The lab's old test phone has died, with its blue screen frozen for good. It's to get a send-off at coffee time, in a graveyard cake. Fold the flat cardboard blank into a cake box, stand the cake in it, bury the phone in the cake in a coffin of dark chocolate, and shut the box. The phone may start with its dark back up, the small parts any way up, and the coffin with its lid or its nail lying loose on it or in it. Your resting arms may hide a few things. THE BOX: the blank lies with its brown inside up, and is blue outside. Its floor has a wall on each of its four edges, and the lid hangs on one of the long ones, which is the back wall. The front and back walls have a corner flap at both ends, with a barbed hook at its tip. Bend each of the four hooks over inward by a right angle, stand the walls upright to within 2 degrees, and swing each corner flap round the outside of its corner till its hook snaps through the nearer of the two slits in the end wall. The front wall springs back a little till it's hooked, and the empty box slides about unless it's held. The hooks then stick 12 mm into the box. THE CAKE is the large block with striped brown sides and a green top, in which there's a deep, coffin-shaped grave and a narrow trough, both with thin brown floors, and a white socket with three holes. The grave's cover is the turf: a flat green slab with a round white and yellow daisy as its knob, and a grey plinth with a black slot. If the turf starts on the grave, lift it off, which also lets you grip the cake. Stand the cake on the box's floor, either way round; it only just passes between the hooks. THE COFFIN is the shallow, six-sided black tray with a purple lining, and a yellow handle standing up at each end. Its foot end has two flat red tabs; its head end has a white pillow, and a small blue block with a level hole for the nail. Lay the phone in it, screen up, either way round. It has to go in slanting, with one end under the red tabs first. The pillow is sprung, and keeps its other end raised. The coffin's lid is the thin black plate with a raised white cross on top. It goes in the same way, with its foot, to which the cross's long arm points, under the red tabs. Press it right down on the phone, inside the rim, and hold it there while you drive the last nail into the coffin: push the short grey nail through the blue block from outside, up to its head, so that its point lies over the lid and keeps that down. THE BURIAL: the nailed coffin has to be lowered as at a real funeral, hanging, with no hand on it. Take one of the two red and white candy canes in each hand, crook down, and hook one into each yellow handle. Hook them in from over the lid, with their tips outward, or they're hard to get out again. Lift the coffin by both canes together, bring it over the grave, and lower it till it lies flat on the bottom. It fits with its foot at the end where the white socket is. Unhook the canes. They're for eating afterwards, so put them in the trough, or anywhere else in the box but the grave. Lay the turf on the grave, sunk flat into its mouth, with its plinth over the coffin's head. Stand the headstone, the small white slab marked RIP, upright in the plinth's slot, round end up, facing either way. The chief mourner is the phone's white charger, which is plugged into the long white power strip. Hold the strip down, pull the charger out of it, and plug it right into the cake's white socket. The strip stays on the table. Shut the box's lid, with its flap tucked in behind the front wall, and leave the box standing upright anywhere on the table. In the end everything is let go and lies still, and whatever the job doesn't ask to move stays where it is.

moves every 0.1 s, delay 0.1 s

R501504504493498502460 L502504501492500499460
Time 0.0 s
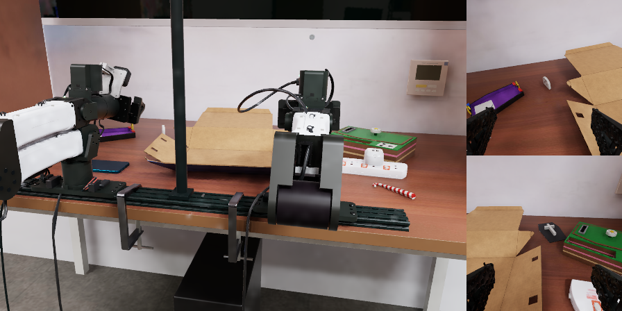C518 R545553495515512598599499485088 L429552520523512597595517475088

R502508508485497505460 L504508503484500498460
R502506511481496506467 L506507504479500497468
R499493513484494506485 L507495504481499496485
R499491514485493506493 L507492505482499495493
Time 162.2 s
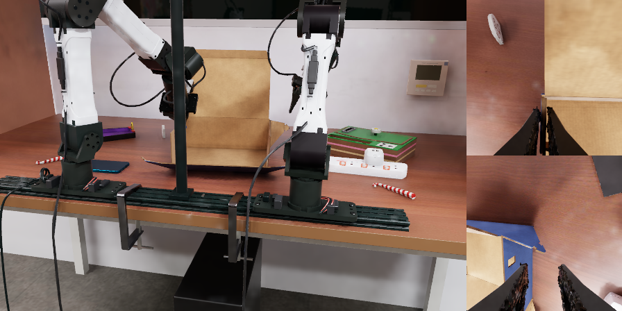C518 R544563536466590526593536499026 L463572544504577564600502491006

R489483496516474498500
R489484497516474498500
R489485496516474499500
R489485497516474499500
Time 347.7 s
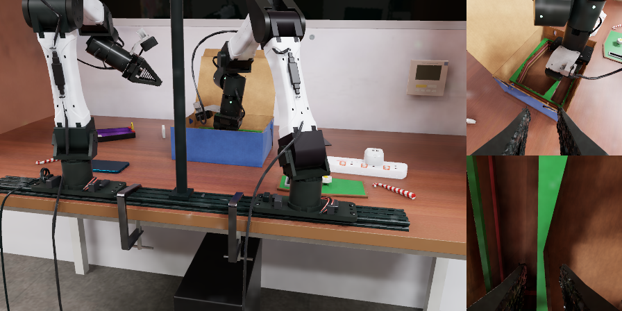C518 R494584524485599504521499598029 L449542531580557518524497403024

R496483509 L473519523498497516500
R496478510 L469519523498497518500
R496479510 L472517521498498516500
R496477509 L470520521497498517500
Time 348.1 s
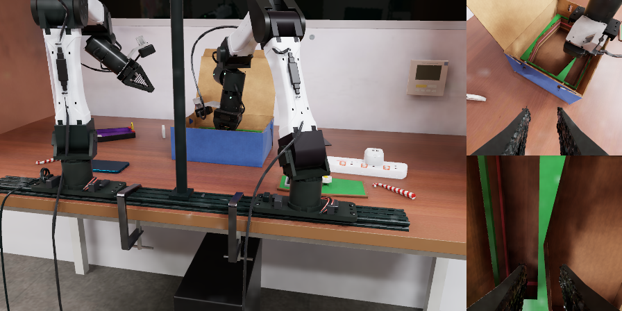C518 R494580525485599503521500598029 L441548538570569518528496404024

R496473508 L468521523496497519500
R496474509 L471518520497497517500
R496470509503500501500 L469520520496497518500
R497466506503500501500 L466520521495497519500
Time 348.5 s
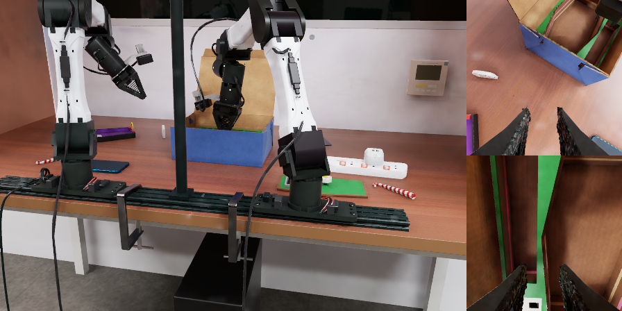C518 R494576525485599502521501598029 L434553544560578517531496405024

R497468508504500502500 L470518520496497517500
R497466507504501502500 L468520520495497518500
R498461506504500502500 L466521521495497519500
R497463507505501502500 L469518520496497517500
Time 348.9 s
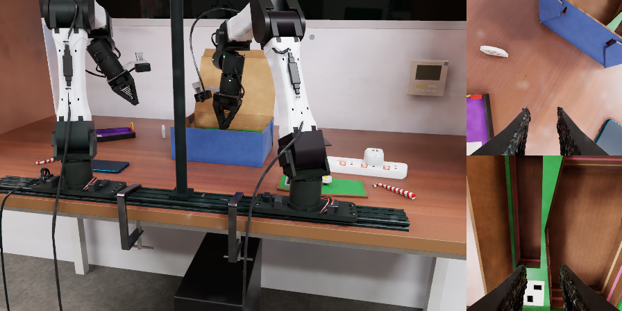C518 R494568524486599500521503598029 L426560552545588514534497406024

R503462503507503505500 L466520519494496518500
R509461495507506506500 L464520520494496519500
R510461492507506507500 L468518519495496517500
R518466485507510510500 L466520517494495518500
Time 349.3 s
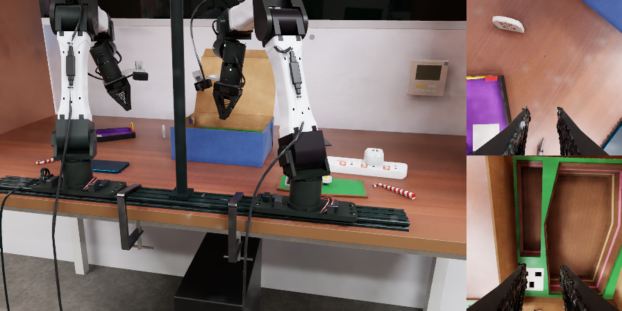C518 R495560524484598506521498598029 L417566558530595510537499407024

R526476479507514513500 L464521519493494519500
R523482481505514512500 L467517518494494517500
R523479480506515514500 L465520518493494518500
R522480479506515516500 L463520519493494520500
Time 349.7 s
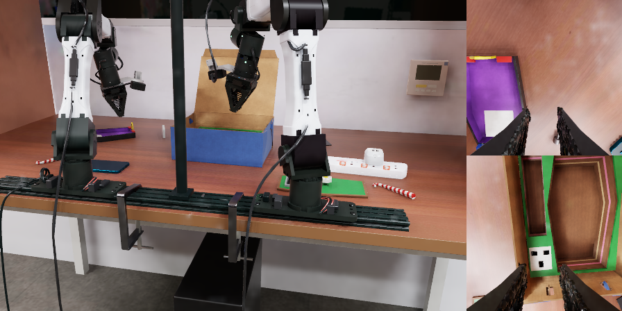C518 R503555518476596516533493594029 L410572564515599505540499408024

R520482480505514514500 L466517518495494518500
R521480480506514515500 L476512508496496513500
R522481477507515516500 L484504502497497508500
R519483480505513514500 L489500501499497505500
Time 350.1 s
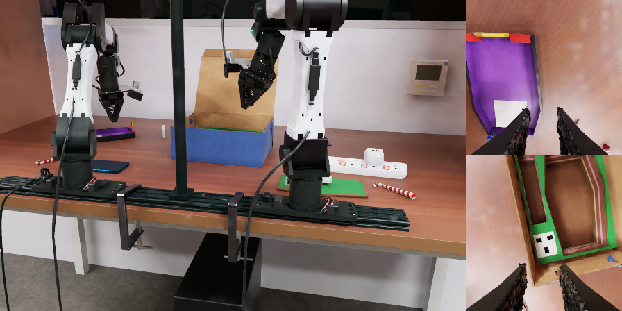C518 R512553510467591526547491588029 L403577568503600501542500409024

R519481480506513515500 L491500502499497504500
R521482479507514517500 L493502500499498503500
R518485481505512515500 L493502501499498503500
R516482482506511515500 L494503500499498502500
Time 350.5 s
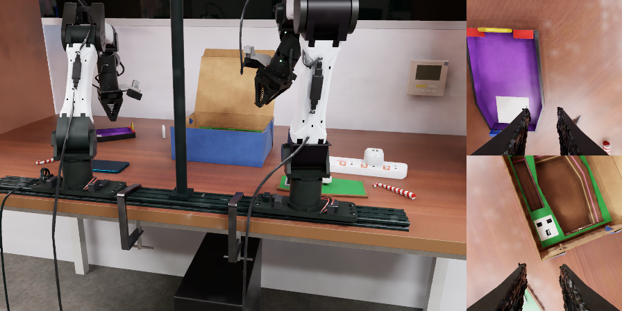C518 R520549503462584538561491579029 L403576569502600502542501409024

R515483483506511515500 L493502500499498502500
R516485482506511514500 L494502500499498502500
R508486488505507511500 L494502500499498502500
R505488490504505510500 L494503500499498502500
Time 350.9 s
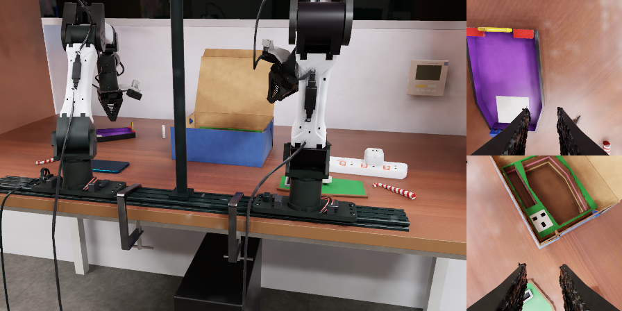C518 R526545499459577549570493571029 L403576569502600502542501409024

R505491489503504510500 L494503500499498502500
R506491488503505509500 L494503499498498502500
R504490490504503508500 L494503499498498502500
R503491492503502507500 L494502500499498502500
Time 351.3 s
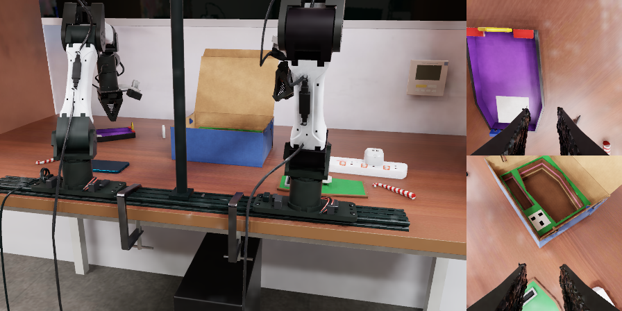C518 R529544496457573553575496566029 L403576569502600502542501409024

R503492492503502507500 L494502500499498502500
R503492493503502506500 L494503500499498502500
R502492492504502506500 L494502500499498502500
R501492494503502505500 L494503500499498502500
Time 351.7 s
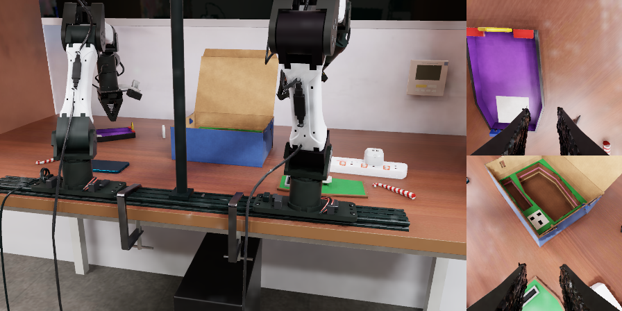C518 R531543494456571555577498563029 L403576569502600502542501409024

R499493495502501504500 L494503500499498502500
R498494497502500504500 L494502500499498502500
R498495498502500503500 L494503499498498502500
R498495498502500503500 L494503499498498502500
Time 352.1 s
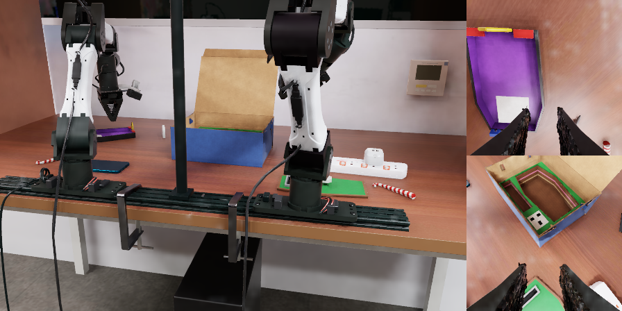C518 R532543493456570557578499562029 L403576569502600502542501409024

R498495498501500503500 L494502500499498502500
R498495498502500503500 L494503500499498503500
R498495498 L494502500499498502500
R498495498 L494503500499498502500
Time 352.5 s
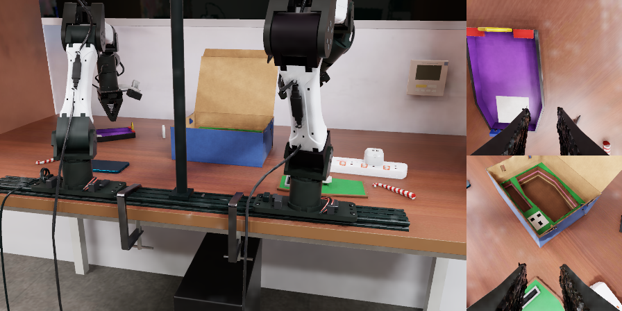C518 R532543493456569557578499562029 L403576569502600502542501409024

R498495498 L494503500499498502500
R498495498 L494503499498498502500
R498495498 L494503499498498502500
R499495498 L494502500499498502500
R499495498 L494502500499498502500
R498495498 L494503500499498502500
R498495499 L494503500499498502500
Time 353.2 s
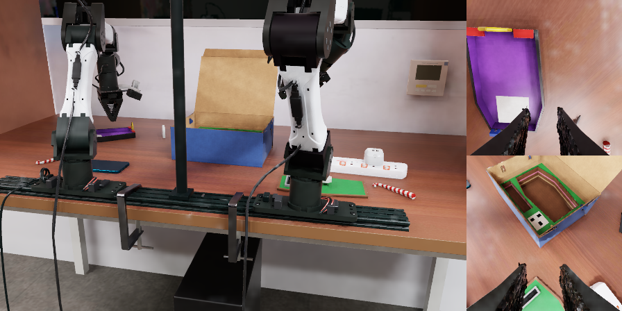C518 R532543493455569557578499562029 L403576569502600502542501409024

R498495498 L494502500499498502500
R498495498 L494503499498498502500
R498495498 L494503500498498502500
R498495498 L494502500499498502500
R498495498 L494503500499498502500
R498496499 L494503500499498502500
R499497500 L494503499499498502500
L494503499498498502500
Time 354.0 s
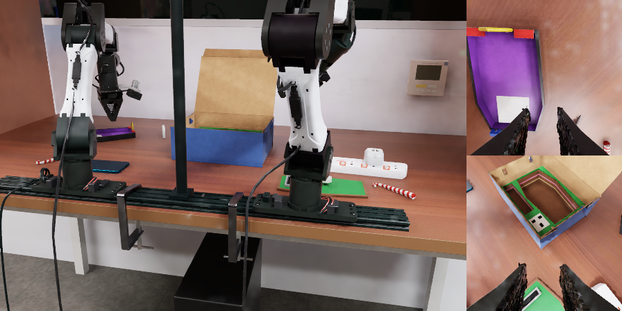C518 R531542493454568558578499562029 L403576569502600502542501409024

L494503498498498502500
L493503499498498503500
L491504499498497504500
L491504499498497503500
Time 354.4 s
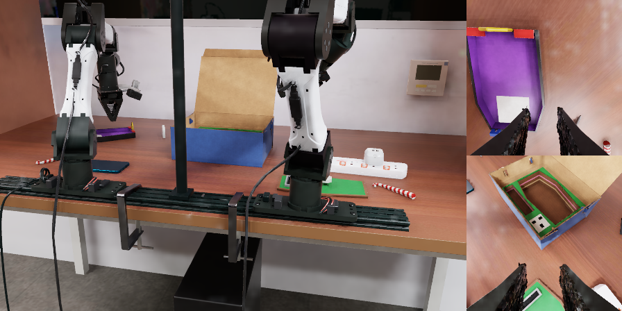C518 R531541493454567558578500563029 L403576569501600502543501410024

L492504499498497503500
L494503500499498502500
L496503500
L496502500
L496503499
L496503500
L496503500
L496503499
L496503500
L496503499
L496503499
L496503499
L496503499
L496503499
L496502500
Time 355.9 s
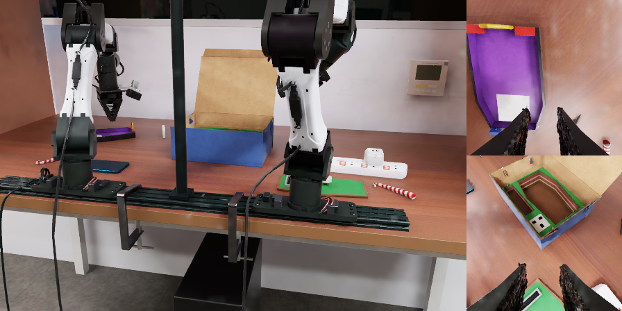C518 R531542493454567558578500562029 L402576569501600502543501410024

L496503500
L496510501499498501500
L496517501499496501500
L496516499498496501500
L497521496497496501500
L496522496497496501500
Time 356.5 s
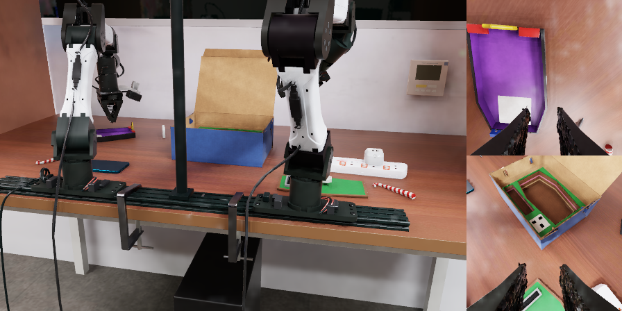C518 R531542493454567558578500562029 L402578570501600503545502411024

L496523495497495501500
L497518495496496501500
L497517495496496501500
L496517496497497501500
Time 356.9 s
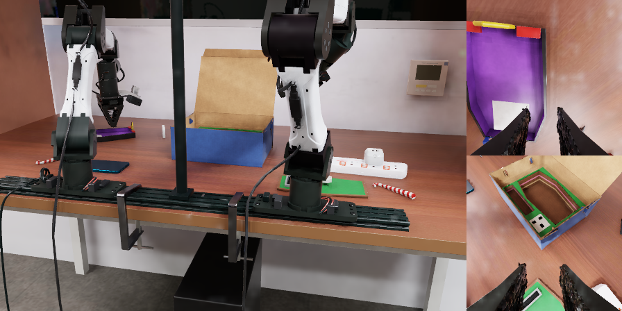C518 R531542493454567558578500562029 L402581570501600502547502412024

L496517496497496501500
L496518495497496501500
L496518495497496501500
L496516495497497501500
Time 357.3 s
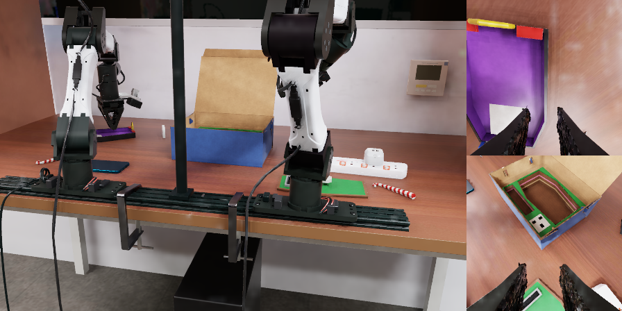C518 R531542493454567558578500562029 L402584570501600503549502413024

L496513495497498501500
L496511495497498501500
L496510495497498501500
L496511495497498501500
L496510495497499501500
L496510495497499501500
L496510495497499501500
L497510495497499501500
L496510495497499501500
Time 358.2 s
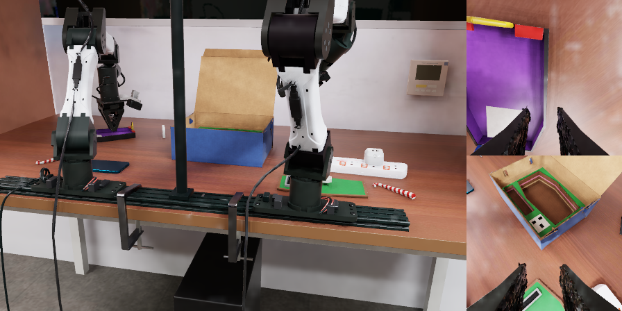C518 R531541493454567558578500562029 L402585570501600502550501414024

L497509495
L497507496
L497506496
L497506497
L497506497
L497506497
L497506497
L497506497
L497505497
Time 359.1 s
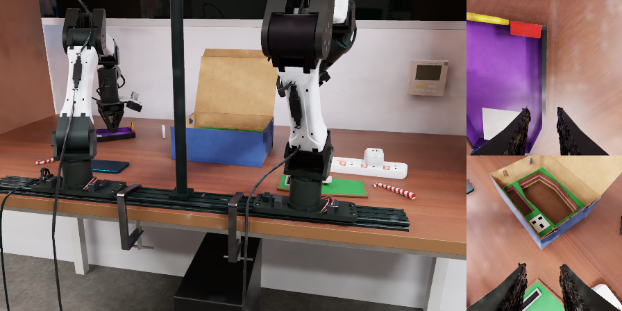C518 R531541493454567558578500562029 L402586569500600501550500414024

L498503498
L499501499
hold
hold
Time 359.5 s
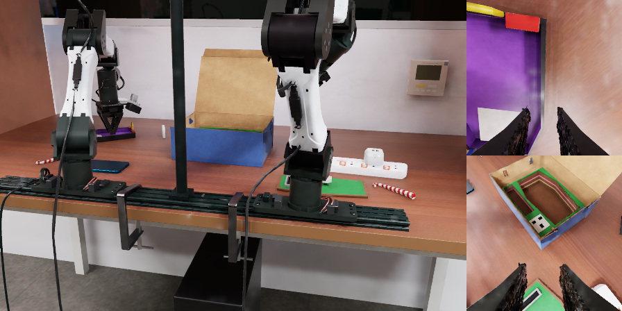C518 R531541493454567558578500562029 L401587569500600499551500414024

L500504500
L500507500
L500509500
L500510499
L500508499
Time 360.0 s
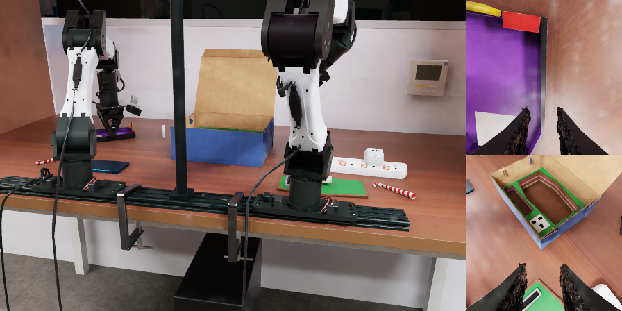C518 R531541493454567558578500562029 L401590569500600500551500414024

L500507499
L500507500
L501506500
L500504500
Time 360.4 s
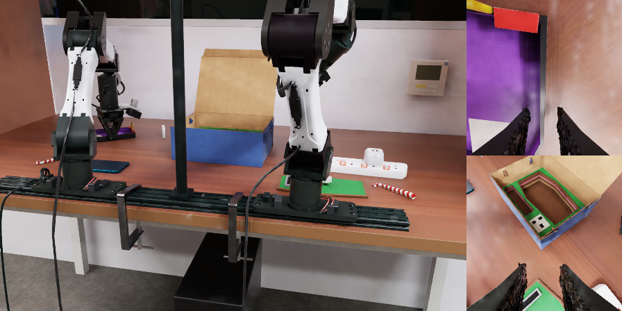C518 R531541493454567558578500562029 L401592569500600500551500414024

hold
hold
hold
hold
L500500501501500500476
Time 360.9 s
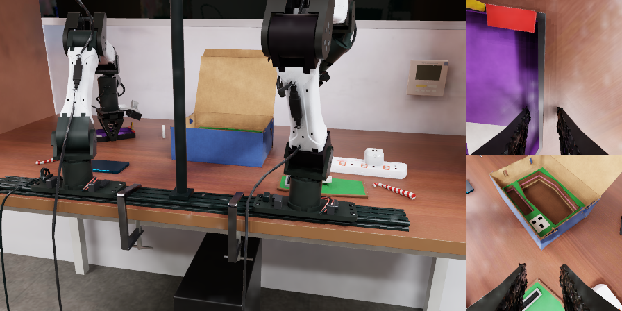C518 R531541493454567558578500562029 L401593568500600499551499414024

L500500501501500500476
L501500499500500500494
hold
hold
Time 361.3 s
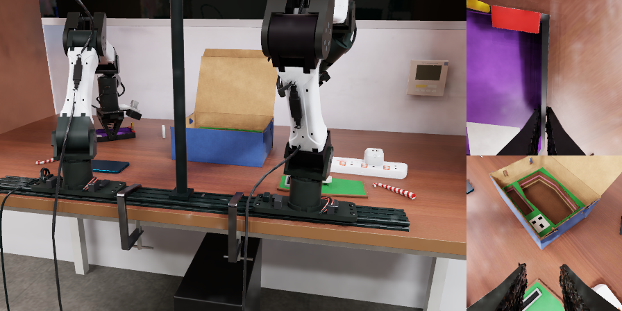C518 R531541493454567558578500562029 L401593569499600500551500414004

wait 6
L501488498
L502476497
L507466486501501500497
L511457477502503500497
L514453471504504500497
L516451473507504501497
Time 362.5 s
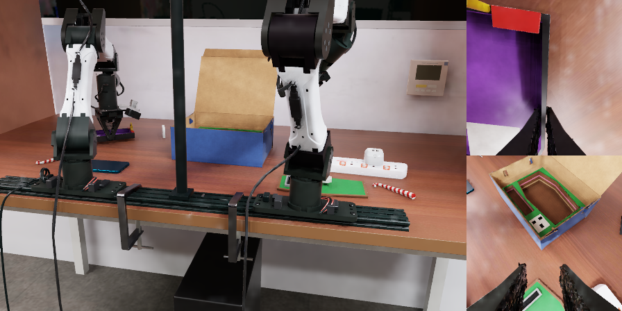C518 R531541493454567558578500562029 L402589561500600494552495414004

L516457479507505501497
L517461479506505501497
L517465476505505500497
L515467477505505500497
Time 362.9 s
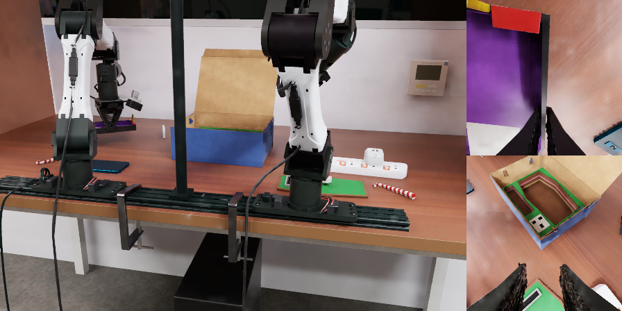C518 R531541493454567558578500562029 L407580549500600495548496412004

L516466475506505500497
L518466473506506500497
L518469475505506500497
L518470475505506500497
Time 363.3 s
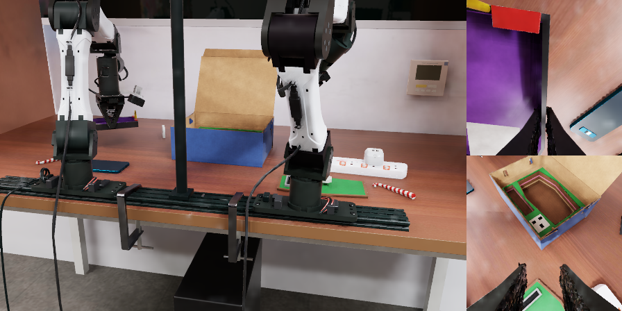C518 R531541493454567558578500562029 L412574538500600496544496410004

L518473472505506500497
L517475473505506500497
L518474473505506500497
L518475471505506500497
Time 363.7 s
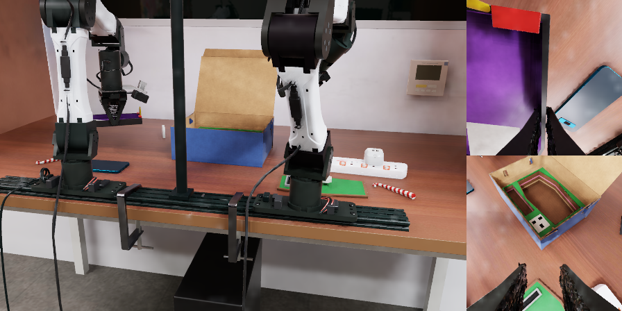C518 R531541493454567558578500562029 L416570529500600496539497408004

L517478472504505500497
L517479471505506500497
L518480469504506500497
L517481471504506500497
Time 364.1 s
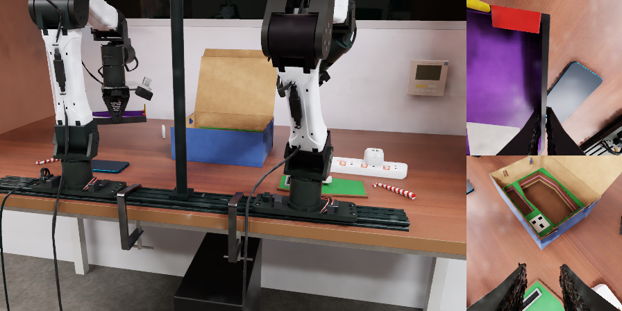C518 R531541493454567558578500562029 L422566516499600496531497405004

L517482472504506499497
L518485469504506499497
L517487470503506499497
L520488471504507499497
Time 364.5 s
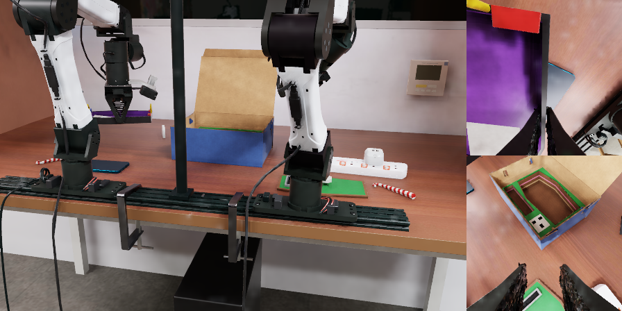C518 R531541493454567558578500562029 L428563505499600497523497403004

L522491470504507499497
L521492472503507499497
L523496474503506499497
L528500476503507499497
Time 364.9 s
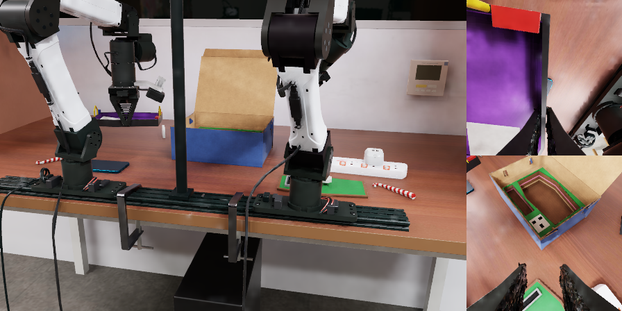C518 R531541493454567558578500562029 L435563495499600498512498401004

L526501478502506499497
L529503483503504498497
L534506487504504497497
L532506489503504497497
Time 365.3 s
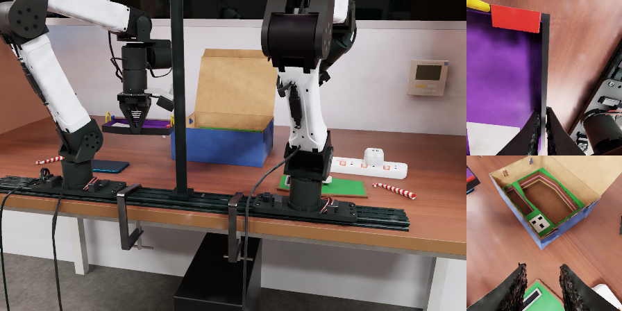C518 R531541493454567558578500562029 L443566488498600498502498400004

L532509490501503499497
L535511491501502499497
L534510492501502498497
L533512492501502498497
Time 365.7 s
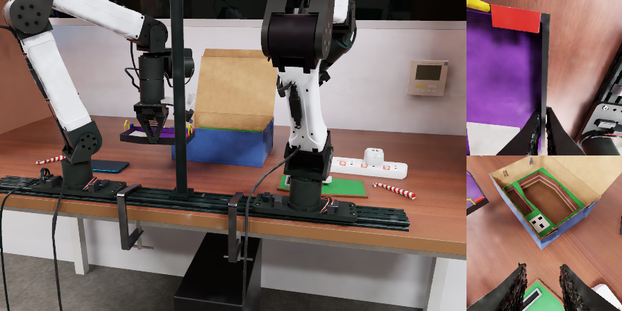C518 R531541493454567558578500562029 L455572484498600499494499400004

L536513493501502498497
L533512494
L534513494501502499497
L539512496501502497497
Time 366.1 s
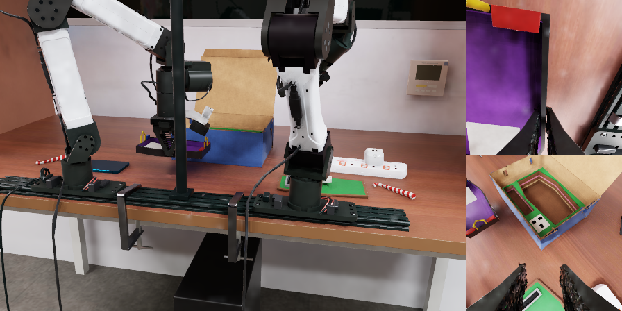C518 R531541493454567558578500562029 L463578481497600499491499400004

L537509497501502497497
L535506499502502496497
L536502501502502494497
L535501501502502494497
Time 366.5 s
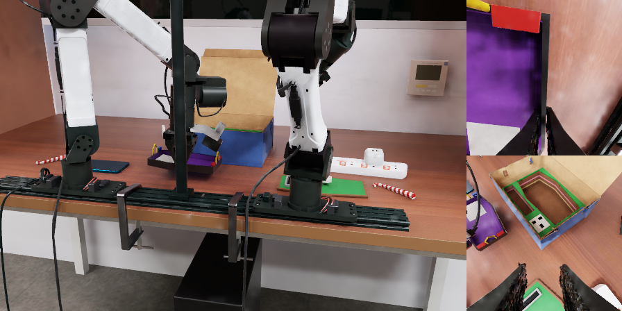C518 R531541493454567558578500562029 L471587479495600498488498401004

L528497501502501495497
L524497502502501495497
L522498503502500494497
L520499504502500494497
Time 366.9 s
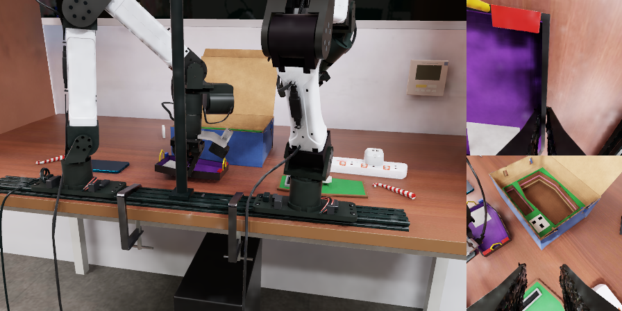C518 R531541493454567558578500562029 L474590478495600499487498401004

L517500502501501495497
L514500501501501497497
L511502500
L510502500
